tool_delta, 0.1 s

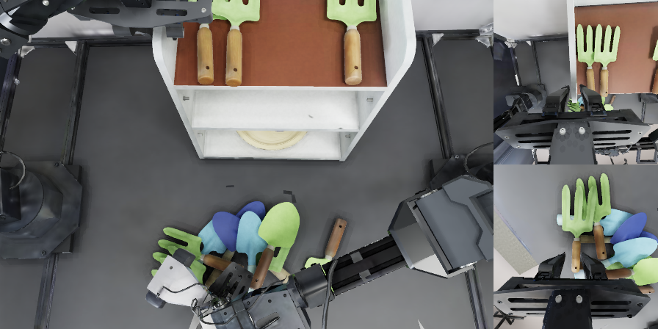R -71 738 -28, -18 98 8, 51 2 86, 37. L -119 397 311, -2 94 34, 100 3 -2, 24. Camera 791, -2 95 31, 100 2 0

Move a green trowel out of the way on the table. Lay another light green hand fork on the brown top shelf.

R497505516497498500501 L500500500500500500499
